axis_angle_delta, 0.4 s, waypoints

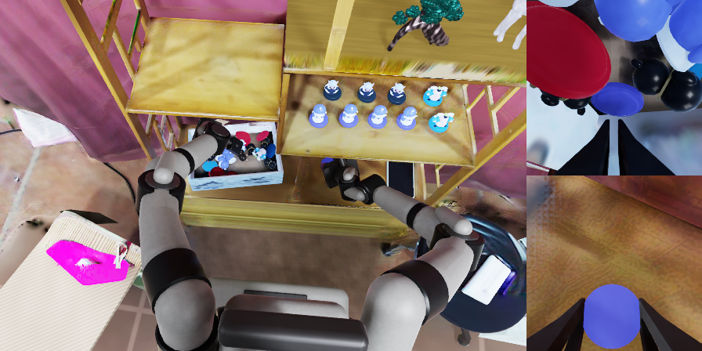R 519 -140 20, 63 33 -71, 47 -88 1, 42. L 558 259 36, 19 37 -91, -97 20 -13, 7. Camera -28 40 1135, 41 1 -91, 6 -100 1

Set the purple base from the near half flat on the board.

right position: -0.1 0.3 -0.5; rotation: 0.56 0.10 0.82 0.7; gripper: 5.7
left position: -0.5 -0.1 -1.6; rotation: -0.70 0.22 -0.68 0.4; gripper: 0.6
